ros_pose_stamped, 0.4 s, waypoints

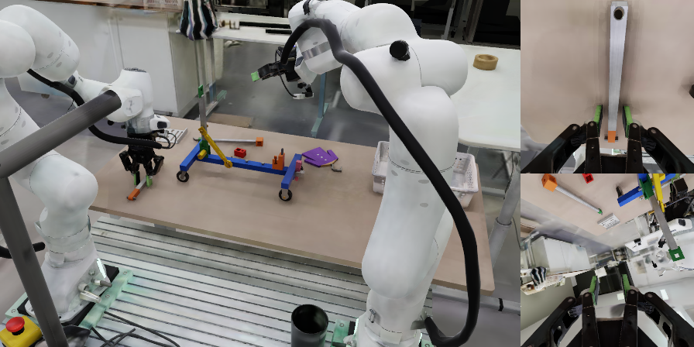R 546 57 296, 19 84 -52, -91 35 23, 37. L 297 361 15, -17 -1 -99, 3 -100 0, 31. Camera -731 -326 829, 80 24 -55, 29 -96 0
right_pose: {position: {x: 0.5457, y: 0.0570, z: 0.2965}, orientation: {x: -0.445, y: 0.748, z: 0.356, w: 0.340}}
right_gripper: {position: 0.0370}
left_pose: {position: {x: 0.2969, y: 0.3607, z: 0.0149}, orientation: {x: 0.996, y: 0.017, z: -0.086, w: 0.004}}
left_gripper: {position: 0.0309}

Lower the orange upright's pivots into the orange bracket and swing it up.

right_pose: {position: {x: 0.5458, y: 0.0569, z: 0.2965}, orientation: {x: -0.444, y: 0.749, z: 0.356, w: 0.340}}
right_gripper: {position: 0.0368}
left_pose: {position: {x: 0.2972, y: 0.3597, z: 0.0154}, orientation: {x: 0.996, y: 0.017, z: -0.090, w: 0.005}}
left_gripper: {position: 0.0004}
